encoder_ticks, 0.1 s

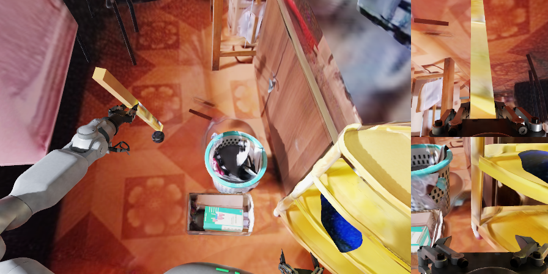R joints -111 75 29 124 10 -16 1, 307 -210 242, 82 13 -56, 15 -99 -1, 97. L joints 17 -16 34 -81 97 -4 7, 667 501 394, 90 -2 -44, 2 100 0, 33. Camera 108 66 1246, 49 12 -86, 24 -97 0
790,2905,2381,3461,2157,1863,2057,97,2243,1866,2432,1127,3156,2007,2124,33

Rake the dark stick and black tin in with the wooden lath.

790,2905,2381,3461,2157,1863,2057,97,2283,1926,2441,1057,3132,2048,2137,0
